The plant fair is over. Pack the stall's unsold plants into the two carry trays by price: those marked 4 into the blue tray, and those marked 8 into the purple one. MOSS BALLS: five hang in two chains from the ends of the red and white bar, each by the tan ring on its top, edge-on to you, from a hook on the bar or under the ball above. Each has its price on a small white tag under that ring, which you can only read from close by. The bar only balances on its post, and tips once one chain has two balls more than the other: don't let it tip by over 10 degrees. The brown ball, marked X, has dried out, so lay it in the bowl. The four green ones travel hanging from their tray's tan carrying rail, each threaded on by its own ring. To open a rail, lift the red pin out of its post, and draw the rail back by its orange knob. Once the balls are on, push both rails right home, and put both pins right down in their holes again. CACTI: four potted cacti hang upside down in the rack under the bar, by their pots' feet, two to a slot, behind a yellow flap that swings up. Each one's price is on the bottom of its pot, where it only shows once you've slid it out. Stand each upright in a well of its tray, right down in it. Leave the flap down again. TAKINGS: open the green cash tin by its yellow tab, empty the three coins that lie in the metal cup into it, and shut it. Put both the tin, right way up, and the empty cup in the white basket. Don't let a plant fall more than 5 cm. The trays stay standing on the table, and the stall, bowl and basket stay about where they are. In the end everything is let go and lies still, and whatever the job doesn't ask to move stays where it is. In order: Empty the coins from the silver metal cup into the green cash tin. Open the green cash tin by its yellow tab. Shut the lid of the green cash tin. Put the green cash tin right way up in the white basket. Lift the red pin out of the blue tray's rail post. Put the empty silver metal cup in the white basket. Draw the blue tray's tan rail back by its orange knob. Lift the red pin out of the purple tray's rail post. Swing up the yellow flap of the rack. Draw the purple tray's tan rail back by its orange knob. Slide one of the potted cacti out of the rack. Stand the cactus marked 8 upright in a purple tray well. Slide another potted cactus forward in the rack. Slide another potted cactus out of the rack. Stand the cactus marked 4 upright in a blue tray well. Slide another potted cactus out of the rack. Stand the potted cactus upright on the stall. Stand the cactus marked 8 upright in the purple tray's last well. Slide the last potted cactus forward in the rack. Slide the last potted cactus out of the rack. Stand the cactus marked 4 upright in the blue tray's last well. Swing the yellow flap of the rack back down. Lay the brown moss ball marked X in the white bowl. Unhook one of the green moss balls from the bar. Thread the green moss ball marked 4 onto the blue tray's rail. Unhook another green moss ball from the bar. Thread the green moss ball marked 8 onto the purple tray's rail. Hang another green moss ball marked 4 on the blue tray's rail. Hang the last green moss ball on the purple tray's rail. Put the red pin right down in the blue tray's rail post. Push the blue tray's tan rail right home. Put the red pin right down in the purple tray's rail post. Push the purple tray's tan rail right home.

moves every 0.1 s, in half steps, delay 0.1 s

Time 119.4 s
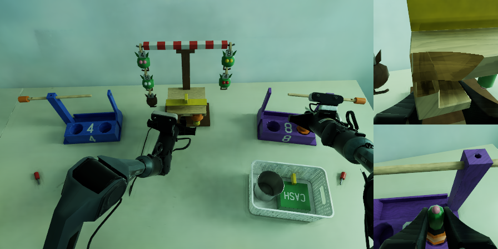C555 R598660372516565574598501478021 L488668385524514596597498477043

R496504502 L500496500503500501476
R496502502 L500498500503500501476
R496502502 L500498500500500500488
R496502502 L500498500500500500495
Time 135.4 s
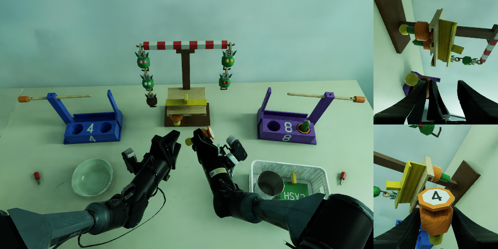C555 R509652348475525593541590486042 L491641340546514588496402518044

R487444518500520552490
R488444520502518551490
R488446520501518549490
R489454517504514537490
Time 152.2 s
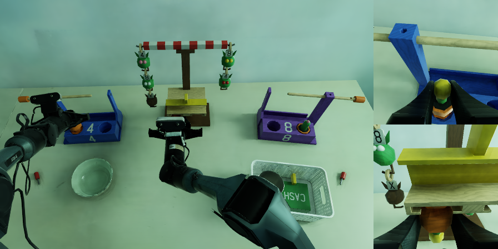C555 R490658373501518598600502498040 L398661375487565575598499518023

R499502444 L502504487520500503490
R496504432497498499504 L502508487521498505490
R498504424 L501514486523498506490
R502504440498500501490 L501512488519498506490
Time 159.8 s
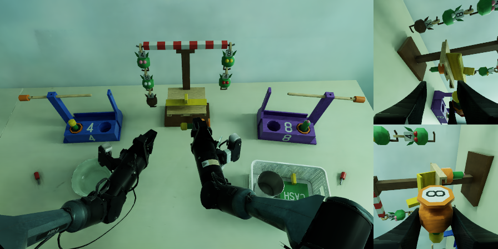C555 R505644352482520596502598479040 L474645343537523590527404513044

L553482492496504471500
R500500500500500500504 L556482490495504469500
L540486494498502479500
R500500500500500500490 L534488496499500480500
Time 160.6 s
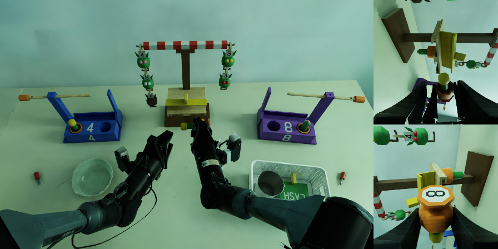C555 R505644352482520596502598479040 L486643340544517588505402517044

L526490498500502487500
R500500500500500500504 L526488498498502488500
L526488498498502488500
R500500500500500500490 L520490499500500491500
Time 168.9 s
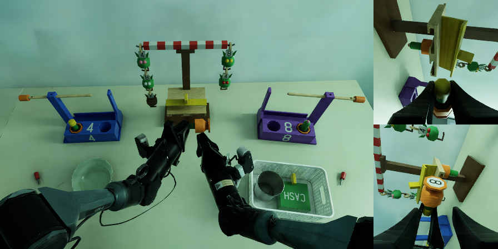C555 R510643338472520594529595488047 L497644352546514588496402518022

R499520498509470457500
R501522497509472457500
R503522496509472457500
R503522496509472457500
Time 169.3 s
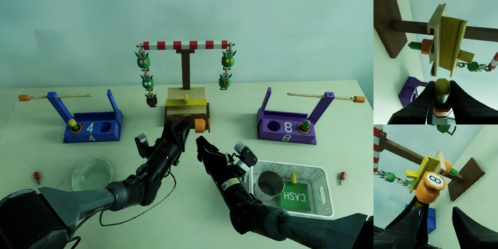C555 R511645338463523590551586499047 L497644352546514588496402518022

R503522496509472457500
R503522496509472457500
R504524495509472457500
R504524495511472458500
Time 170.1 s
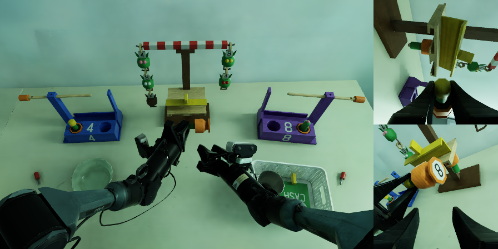C555 R513650338449532580579554530047 L497644352546514588496402518022

R507524496511472458500
R509522495513472457500
R508520498514472458500
R509518500515472460500
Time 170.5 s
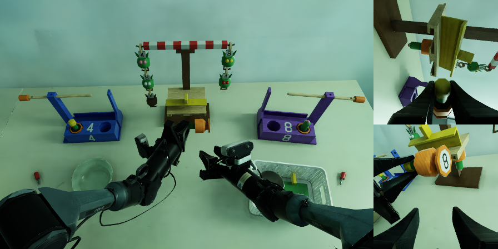C555 R514654337444538573583533546047 L497644352546514588496402518022

R508516502515472460500
R508516502517472459500
R509516504518472461500
R509512504513482473500
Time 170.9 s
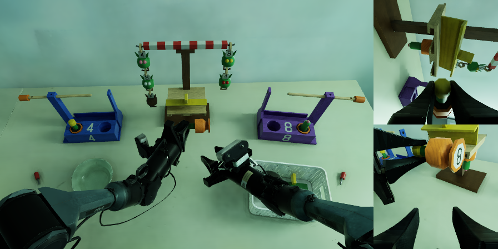C555 R514656336440544567578510562047 L497644352546514588496402518022

R507508505505492484500
R506506506501500493500
R506504508
R505502509
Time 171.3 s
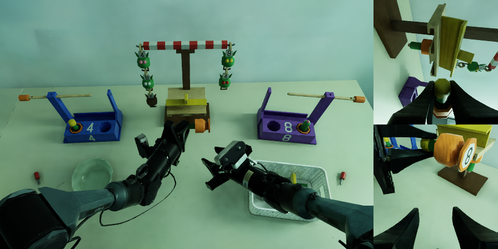C555 R515657336440546565574501568047 L497644352546514588496402518022

R505504509
R504504507
R505504504
R504504503
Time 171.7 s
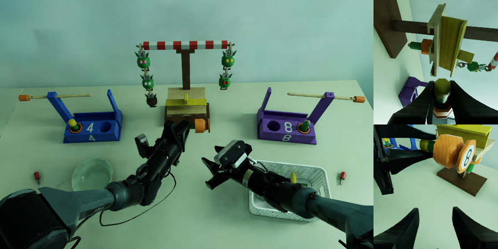C555 R515656336440546566574500567047 L497644352546514588496402518022

R504504503
hold
hold
hold
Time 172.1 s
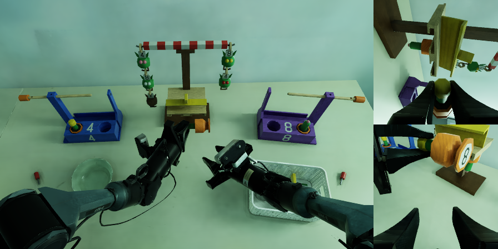C555 R515657337441546566574500567047 L497644352546514588496402518022

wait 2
R527488504502510499500 L501504502503504510490
R554474508504520498500 L503508501506508520490
R575464510505528497500 L503512501508510528490
R582462506505530497500 L503518501508512532490
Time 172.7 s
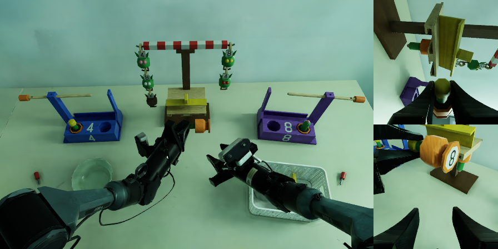C555 R520655338446546570579500561047 L497644352547514587501401516021

R584462505506530499500 L503520501508512532490
R584464505506530499500 L503522501508512532490
R584464505506530499500 L503522501509512534490
R583464503504532500500 L503524501509512534490
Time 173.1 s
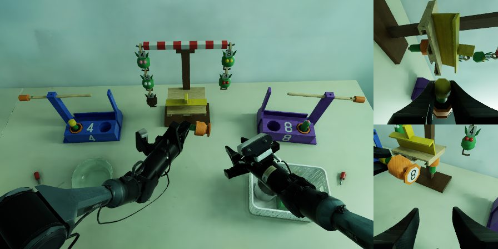C555 R534648340459544580589498546047 L497645352551517585517402509022

R583464503504532500500 L504526503509512534490
R583464503503530501500 L504526503508512532490
R583464503504530503500 L504526503508512532490
R581464502504530503500 L505524504508512532490
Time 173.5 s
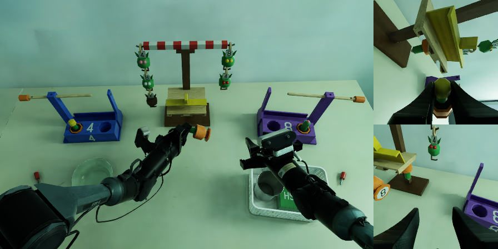C555 R548642342475542587596498529047 L497648352553520582533406502022

R580460505504530503500 L503524505511512533490
R581456507505530504500 L503522505511512533490
R581454507506530506500 L505520504510514531490
R554466503505520504500 L505514504507510521490
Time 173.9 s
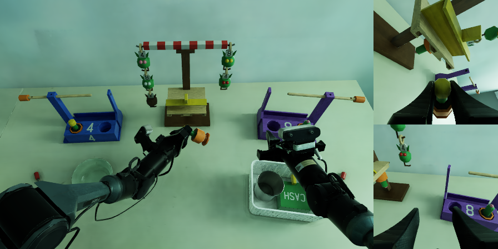C555 R562637343490540591599500511047 L497651352555524580548412493022

R525478500503508501500 L506516506510512527490
R506488499 L504520507513514534490
R501490497 L504524507515518542490
R498488496 L504528507516520543490
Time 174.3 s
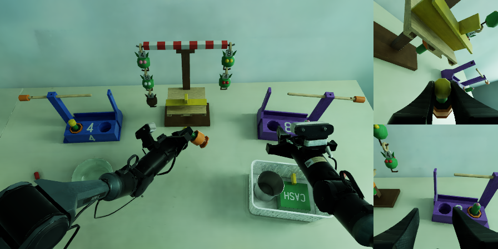C555 R567635344496540591600502504047 L498652352558527577559421484022

R498488496 L504526507518520542490
R499492498 L504526507518520542490
R497494499 L504526507518520542490
L504526507520522542490
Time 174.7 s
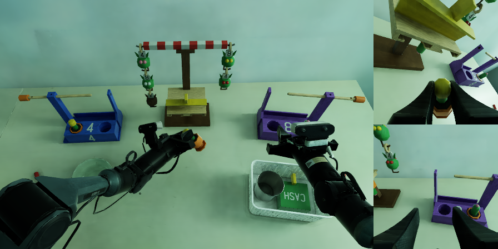C555 R567634343495539592600501504047 L498656353560533573572438468022

L503526505520522542490
L503526505520522542490
L504524507520522542490
L502524508520522542490
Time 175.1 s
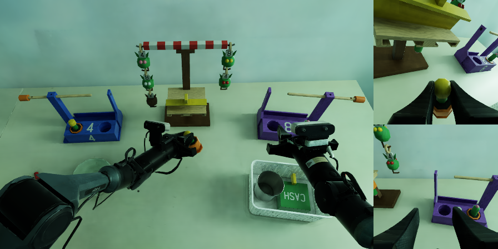C555 R567634343495539592600501505047 L498659353562538569578460452022

L502526508520522542490
L501530506522522541490
L501536506520522537490
L499538507517518532490
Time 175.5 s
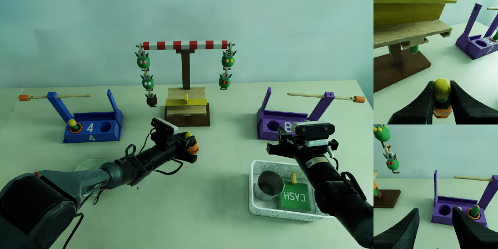C555 R567634343495539592600501505047 L499662354563542565576483438022

L499534507511514526490
L499530507507508517490
L498526508503504510490
L498524508
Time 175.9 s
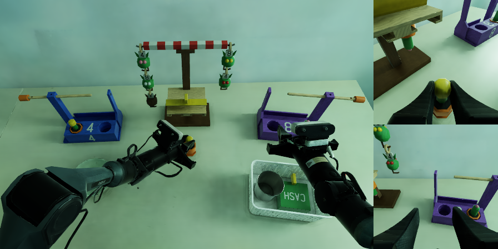C555 R567634343495539592600501504047 L499667354563546563572496431022

L499520507
L502518508
L502514508
L500508509
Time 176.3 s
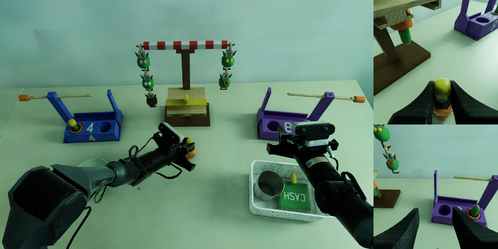C555 R567634343495539592600501504047 L498671354563548562571498430022

L499504507
L498502508
L498502508
L498502508
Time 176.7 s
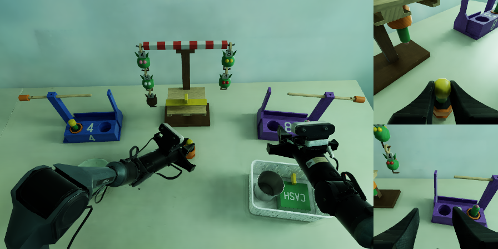C555 R567634343495539592600501504047 L499671354563547562571498429022

L498502508
L499502507500498500525
L498502505501498502525
L499502503501498502516
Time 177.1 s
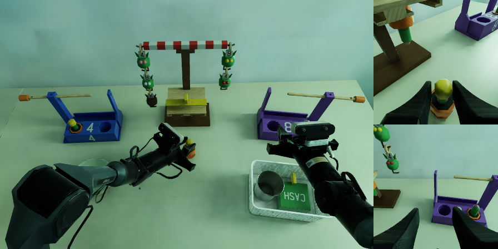C555 R567634343495539592600501504047 L499671354563547562571498430037

hold
hold
hold
hold
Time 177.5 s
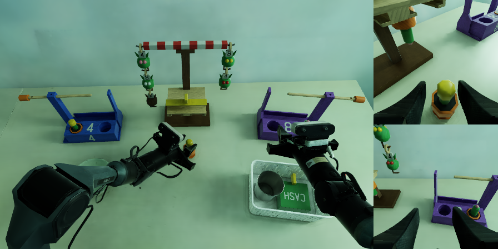C555 R567634343495539592600501504047 L498671355562547563572499431046

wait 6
R474514502499492498500 L481488481
R446528506498482496500 L463476461
R427540507495476496500 L450466445
R442536506495480496500 L462466459
R441538504495480496500 L458460468504500498500
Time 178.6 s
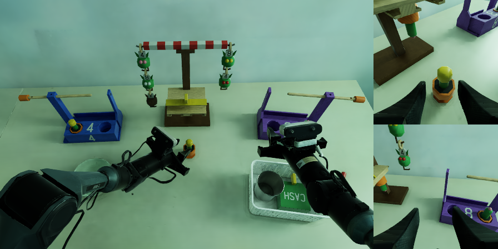C555 R559636344488540591599500513047 L492669349560549563573499432046

R433542506495478496500 L450454470504496498500
R422548507495474496500 L437450468504490498500
R440536507498480496500 L452464474502492499500
R438532508499480498500 L446468484503488501500
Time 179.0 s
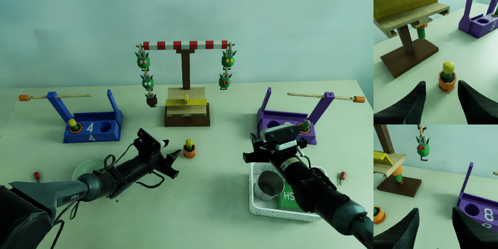C555 R549643345478544587597498525047 L485662345559547566575500433046

R430532510499478498500 L434468492503482501500
R419538509499474498500 L422462494503476501500
R438530508499480498500 L441470495503482501500
R438532506498480501500 L441470495503480501500
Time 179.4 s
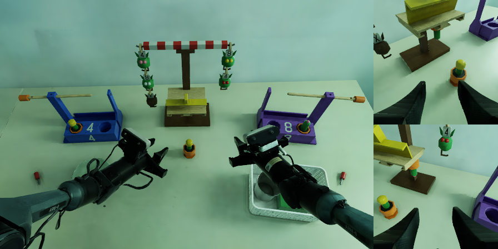C555 R538648346469546583593497537047 L475657344552547572581501441046

R430534508498478501500 L434468495503478501500
R421540508498476501500 L420464495504476498500
R437532504500480500500 L438472494502482499500
R437532504498480501500 L440472494502480499500
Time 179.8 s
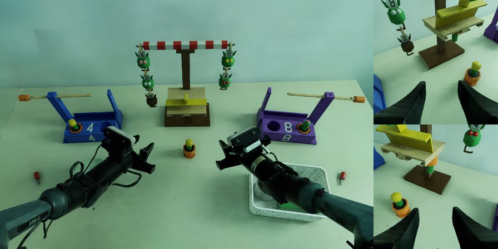C555 R527653347460547579588497547047 L464652344543545578587502451046

R429536504499478503500 L433468493504478498500
R419542505497476504500 L423464491504474498500
R437532502499480503500 L440474494504480498500
R438532506500482504500 L440474494504480498500
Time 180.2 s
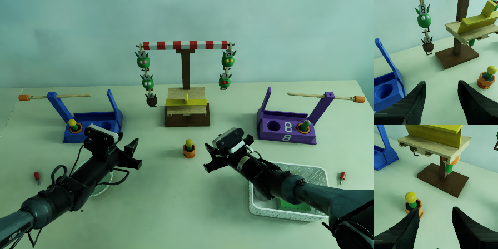C555 R517659348451548573583498556047 L454646344533543584593502463046

R432536509500482504500 L431470494504478498500
R427540512498480505500 L424466493504474495500
R442532506500484504500 L442474493503480496500
R458524506500490504500 L452478491503484496500
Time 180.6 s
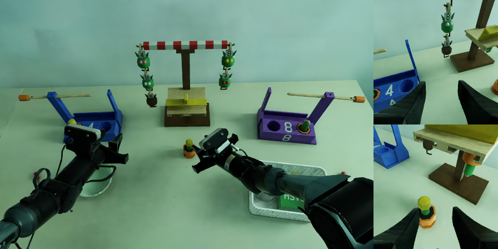C555 R507664350444547568577499564047 L443641344522541589597501475046

R469520510499494503500 L457482491502486499500
R473518512 L460482492504486498500
R479516511 L464484492502488499500
R481516508 L469486494502490499500
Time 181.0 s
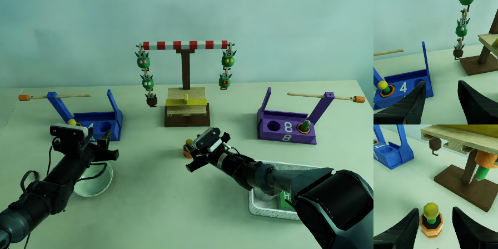C555 R502666353442546567575499566047 L436638344516539591599501483046

R487518505 L476488493502492499500
R488518504 L479488495502492499500
R491518505 L480488497504494498500
R491518505 L480486497504494498500
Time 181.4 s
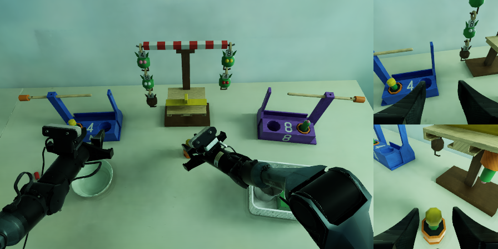C555 R500667354441546566575499567047 L432637344511540591599500487046

R491518505498498501500 L482484496504494498500
R495516503 L489486497
R496514500 L494488497
R496510497 L496490497
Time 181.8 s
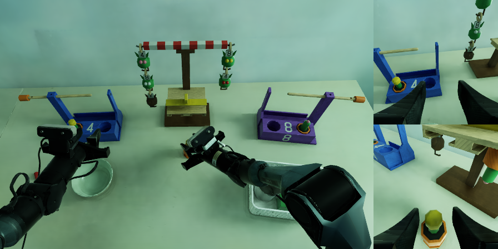C555 R499668355441546566575500567047 L430637343509539591600499490046

R496510497 L496490497
R495510496498498501465 L499490498
R495510496498498501465 L499488498
R496508497498498501480 L499492498
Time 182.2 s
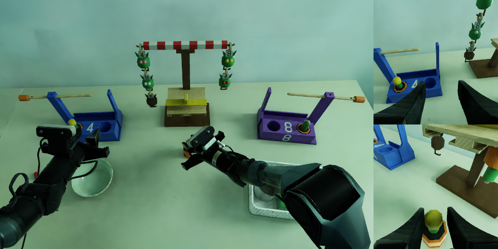C555 R499669355441546566574500567027 L430636343509539592600499491046

R496506497498500501490 L499496498
R499506498498500501490
R501504497498500501490
R502504499
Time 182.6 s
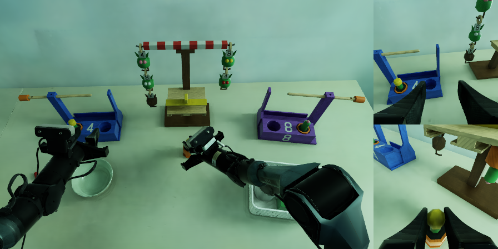C555 R498669355440546566574500567022 L430635343509538592600500491046

R502504499
R501504497
R501504497
R501504497
R502504499
R502504499
hold
R502504499
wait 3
R516478500499504498490 L528510501501506497500
R532452501498508496490 L556522502500512496500
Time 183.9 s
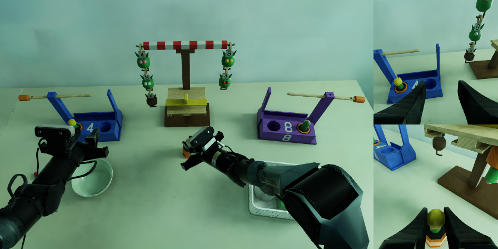C555 R498669355440546566574501567022 L430635343509538592600499491046

R546430501498512496490 L577532504499516494500
R563418507503516496490 L582542506497516495500
R572418512506520499490 L582544504497514495500
R579426512506520499490 L580544505498514496500
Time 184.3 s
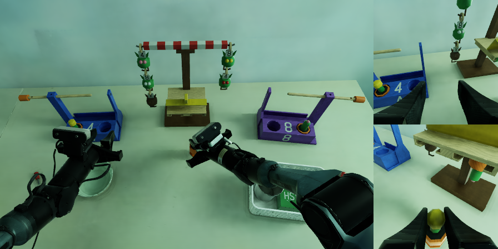C555 R505663354445550567578501563022 L441639343518537591598496482046

R562442510504516500490 L558534503496510497500
R565442511504518500490 L558532503497508499500
R568436509506520499490 L565536504498508501500
R580430510506522499490 L575538505499510503500
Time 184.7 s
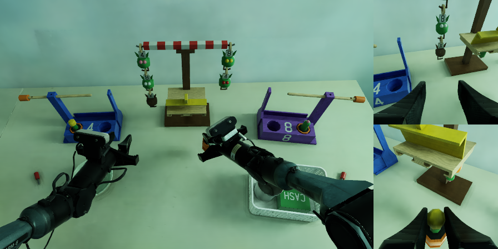C555 R515656355453551572583500555022 L452644343524537590597494476046

R562440510507518501490 L557528506501508502500
R566446513505518502490 L558524507501506502500
R573448513504520500490 L566526510503506501500
R585444516504526500490 L578530510504508503500
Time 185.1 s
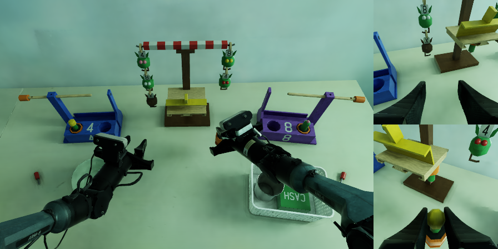C555 R526650356461551577589499546022 L462650344528538588596495471046

R566450513504520500490 L559524509504506503500
R567460519502520499490 L560522515506502503500
R576466528499522498490 L564524522508500502500
R587466535499526498490 L576528528509498504500
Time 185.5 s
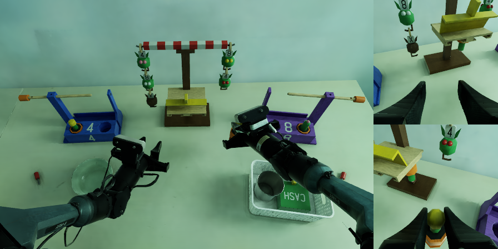C555 R537648358471554579593498536022 L472654345531536588595497468046

R565462529504520498490 L557522522506498503500
R563470532502520499490 L554520528510496502500
R568480538499520498490 L555520539512492501500
R579486546496524497490 L564522548516490500500
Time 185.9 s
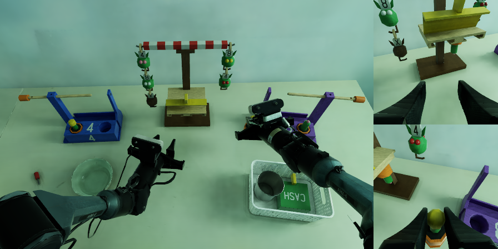C555 R548647362481556580597498524022 L482658350529532590595500469046

R563488537497520499490 L550516534512492501500
R562492535496518497490 L548516538513490500500
R568492538496520500490 L550516543515488499500
R572492541496520500490 L552516547517486498500
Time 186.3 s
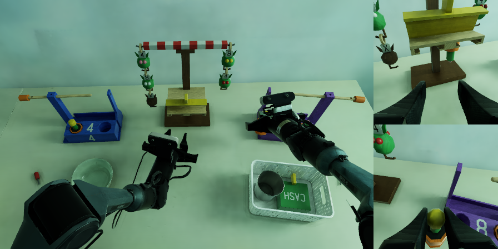C555 R559649368491561579599497514022 L490660357525524594597501474046

R564490536497518499490 L546514539514488497500
R547490529498512501490 L538514532514488497500
R533492523500508500490 L533512528512490496500
R524492519 L530512522510492497500
